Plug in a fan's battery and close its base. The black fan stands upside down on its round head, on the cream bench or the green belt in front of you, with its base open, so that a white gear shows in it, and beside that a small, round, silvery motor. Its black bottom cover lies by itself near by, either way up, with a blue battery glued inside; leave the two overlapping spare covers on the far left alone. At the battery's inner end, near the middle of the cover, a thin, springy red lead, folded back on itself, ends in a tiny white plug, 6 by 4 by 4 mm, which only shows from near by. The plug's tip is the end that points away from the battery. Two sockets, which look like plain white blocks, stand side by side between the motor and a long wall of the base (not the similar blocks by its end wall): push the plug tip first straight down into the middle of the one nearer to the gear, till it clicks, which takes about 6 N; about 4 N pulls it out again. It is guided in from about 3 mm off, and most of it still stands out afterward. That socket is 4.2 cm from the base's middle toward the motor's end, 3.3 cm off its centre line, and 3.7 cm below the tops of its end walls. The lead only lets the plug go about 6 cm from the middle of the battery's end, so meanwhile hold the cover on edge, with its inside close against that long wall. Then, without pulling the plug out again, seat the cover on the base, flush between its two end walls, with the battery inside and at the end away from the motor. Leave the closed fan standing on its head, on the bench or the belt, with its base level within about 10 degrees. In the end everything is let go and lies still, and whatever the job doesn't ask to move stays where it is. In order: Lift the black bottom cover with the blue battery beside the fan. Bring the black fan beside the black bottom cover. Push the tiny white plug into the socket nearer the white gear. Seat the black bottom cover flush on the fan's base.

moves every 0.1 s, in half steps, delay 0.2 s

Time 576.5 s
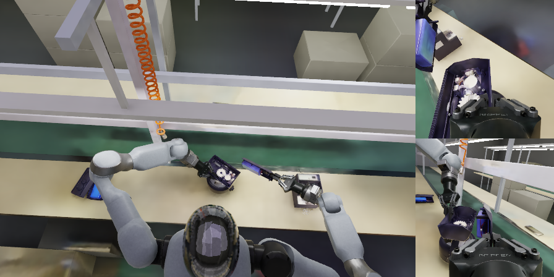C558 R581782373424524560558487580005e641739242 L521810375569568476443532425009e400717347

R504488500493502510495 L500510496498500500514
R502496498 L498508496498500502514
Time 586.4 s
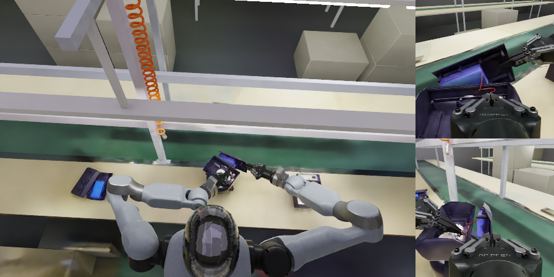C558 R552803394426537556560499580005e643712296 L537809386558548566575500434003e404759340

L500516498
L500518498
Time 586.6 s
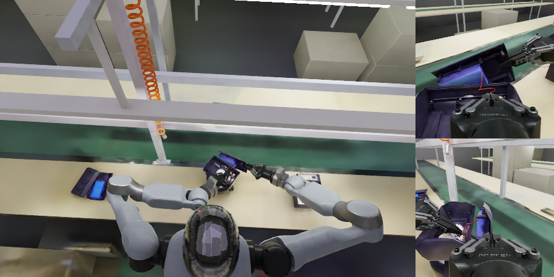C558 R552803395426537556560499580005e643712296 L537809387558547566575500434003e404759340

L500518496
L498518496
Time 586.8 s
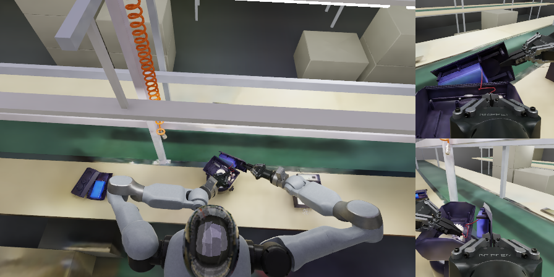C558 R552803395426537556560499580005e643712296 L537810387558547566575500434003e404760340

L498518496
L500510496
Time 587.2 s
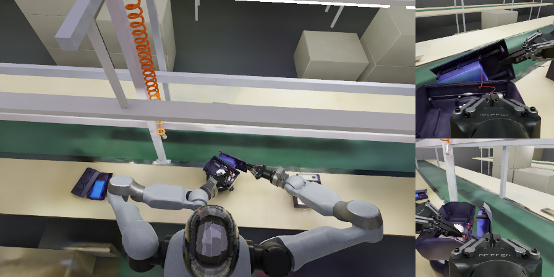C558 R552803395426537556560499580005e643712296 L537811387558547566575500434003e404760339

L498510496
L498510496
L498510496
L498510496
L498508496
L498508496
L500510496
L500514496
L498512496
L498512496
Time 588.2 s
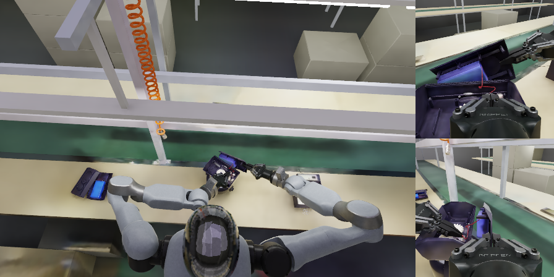C558 R552803395426537556560499580005e643712296 L537812387558547566575500434003e405760339

L498512494
L498512494
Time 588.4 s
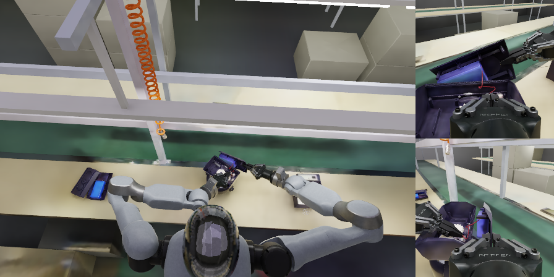C558 R552803395426537556560499580005e643712296 L537812387558547566575500434003e405761339

L498512494
L498512494
L498512494
L498512494
L498506498498500502514
L500502500500500500510
L500500500500500500507
L502494502
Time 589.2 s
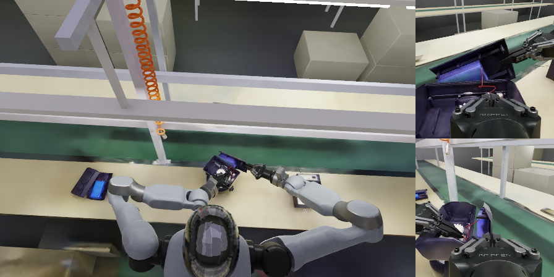C558 R552803395426537556560499580005e643712296 L537812387558547566575500434008e405761339

L500488498
L496482494
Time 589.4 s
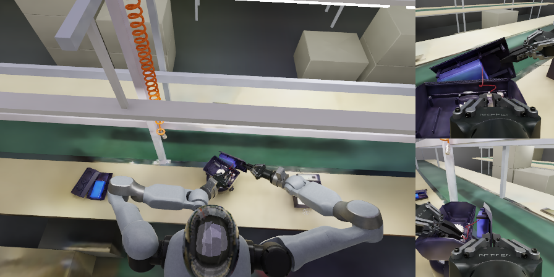C558 R552803395426537556560499580005e643712296 L537813387558547566575500434012e405761339

L483464483
L475450475498502500500
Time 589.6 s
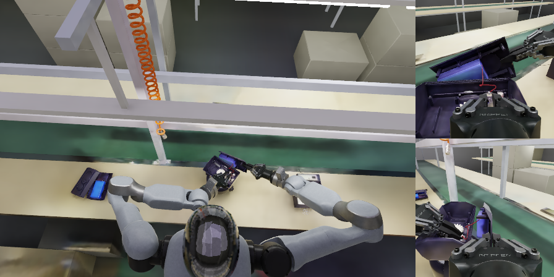C558 R552803395426537556560499580005e643712296 L537813386558548566575500434012e404760339

L452432454494506504500
L431420439490508508500
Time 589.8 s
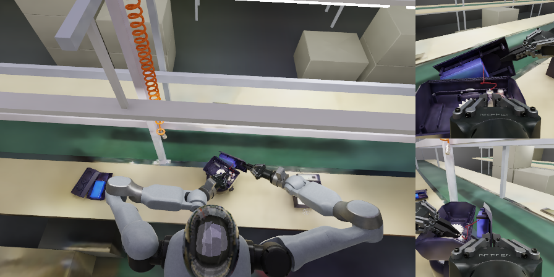C558 R552803395426537556560499580005e643712296 L534811384557549565575500434012e402759338

L416432428492510506500e402450427
L412446428498514502500e391448395
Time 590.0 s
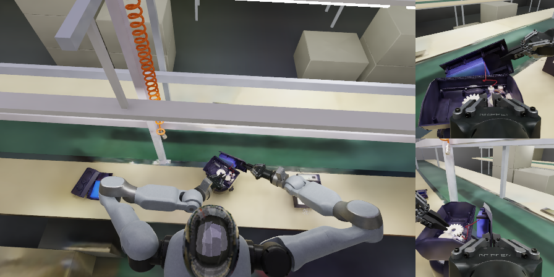C558 R552803395426537556560499580005e643712296 L527806379557554562574500433012e395754335

L425476438498512500500
L446484457502510498500
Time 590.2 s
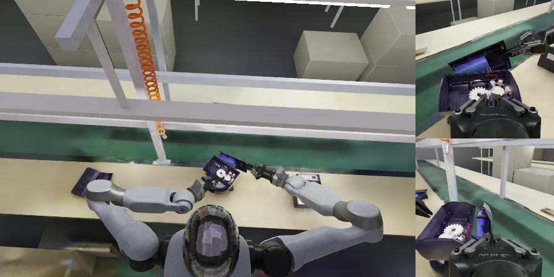C558 R552803395426537556560499580005e643712296 L518801372557557559572500430012e385748328

L475492475502506498500
L494494490
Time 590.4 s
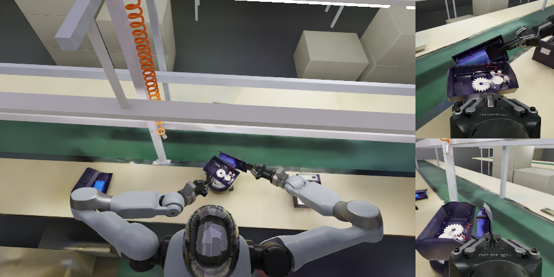C558 R552803395426537556560499580005e643712296 L510799367560557556569500427012e377744318

L506488498
L506490500
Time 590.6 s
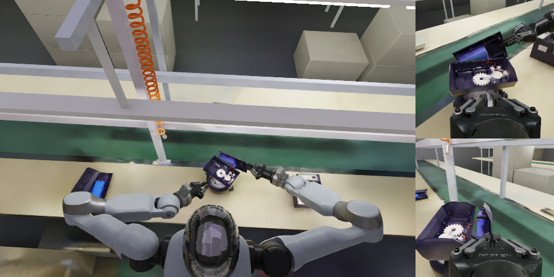C558 R552803395426537556560499580005e643712296 L507800365560558555568500427012e374741314

L506490500
L504492502
L502492502
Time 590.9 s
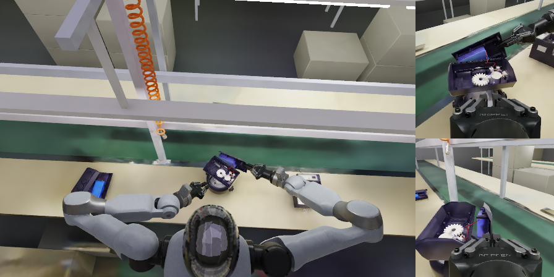C558 R552803395426537556560499580005e643712296 L508799365560557555568499426012e374741314

L502494502
L502496502
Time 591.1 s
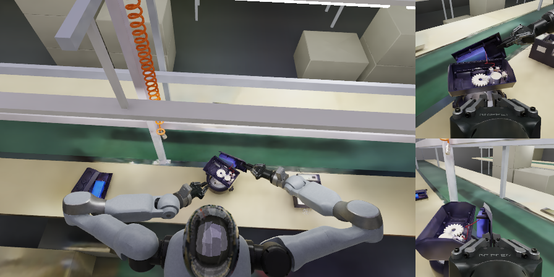C558 R552803395426537556560499580005e643712296 L508799365561557555568499426012e374741314

hold
hold
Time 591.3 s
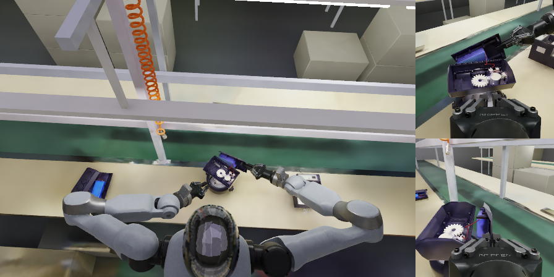C558 R552803395426537556560499580005e643712296 L508799365561557555567499426012e374741314

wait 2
R502504498512500501495
R504506496524502501495
R507516488538504500495
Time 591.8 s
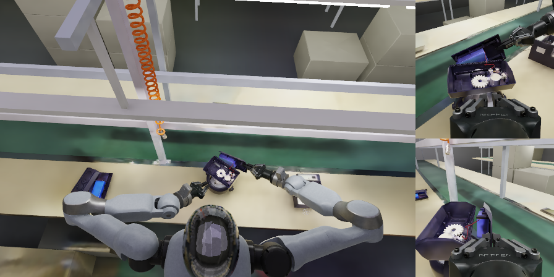C558 R552802395425535556560498580005e643713296 L508798365561557555567500426012e374741314

R507516486550504501495
R503516482552500499495e500566508
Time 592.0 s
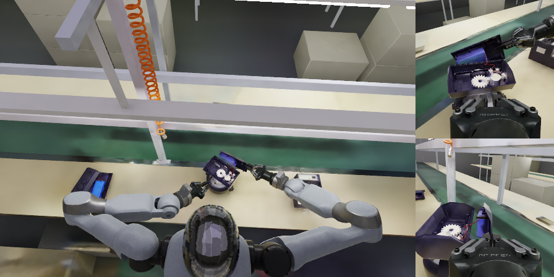C558 R553802395426528561560488579005e643715297 L508798365561557555567500426012e374741314

R499512486552498497495e510606459
R498498490554498491495
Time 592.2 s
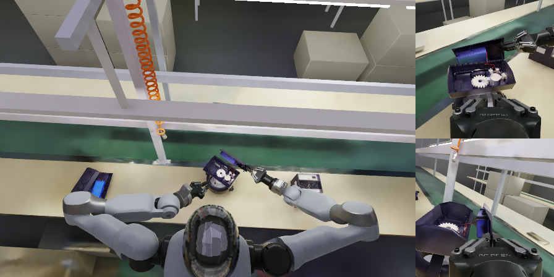C558 R553802394427518565561476575005e643718298 L508798365561557555567500426012e374741314

R501488490557498485495e498540498
R493484488551494481495
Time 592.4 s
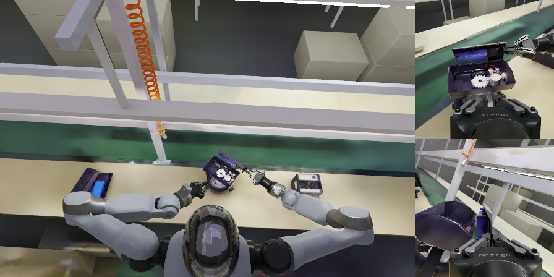C558 R552803392425508566559462571005e643727296 L508798365561557555567500426012e374741314

R485484487549494478495
R483486487546496468495
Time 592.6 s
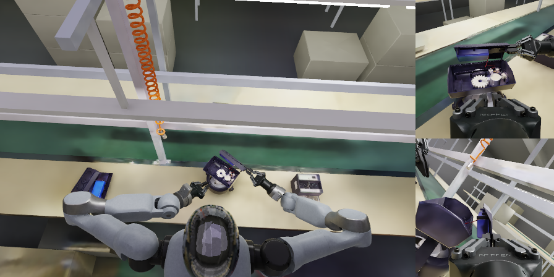C558 R552801390425496566554439558005e643732295 L508798365561557555567500426012e374741314

R477484483542498464495
R473476483540498464495e504472498
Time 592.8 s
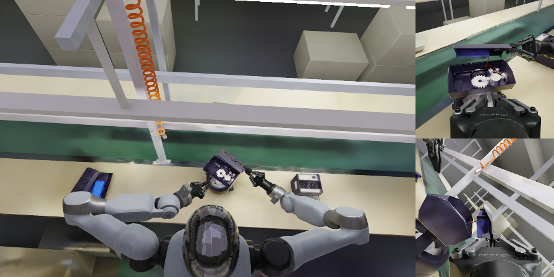C558 R550800389423493563545424547005e643732296 L508798365561557555567500426012e374741314

R469474482540498462495e504462500
R463478474534496462495
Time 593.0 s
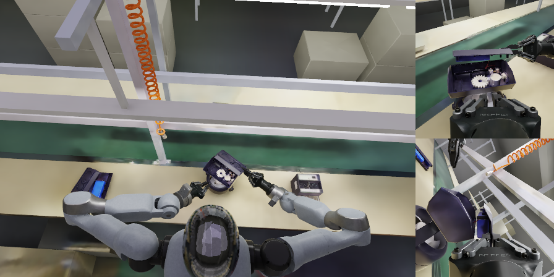C558 R549800388422494562536415538005e643732295 L508798365561557555567500426012e374741314

R460480468528498465495
R460492466518498469495
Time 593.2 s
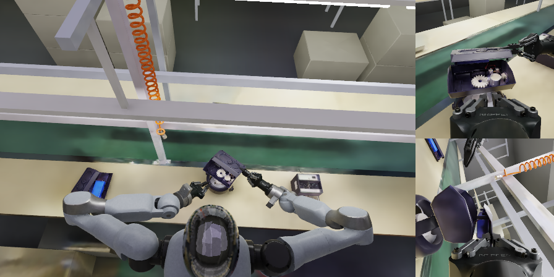C558 R545798385420498560519404522005e643727295 L508798365561557555567500426012e374741314

R458496464515498475495e502472496
R467502472509498484495e497476514
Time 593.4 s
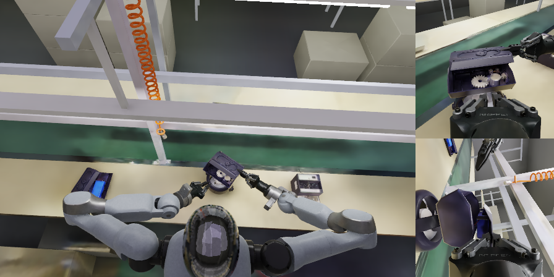C558 R542798382420504560506401514005e644725292 L508798365561557555567500426012e374741314

R473506475505496490495
R485504487502498494495
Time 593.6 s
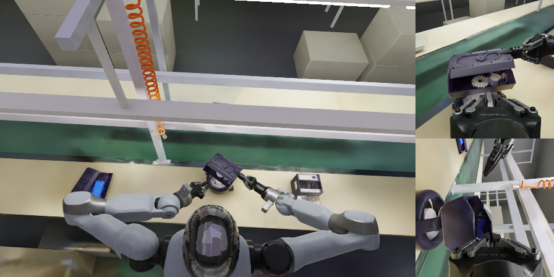C558 R539798380421507560498400509005e644723291 L508798365561557555567500426012e374741314

R494500494
R498496498
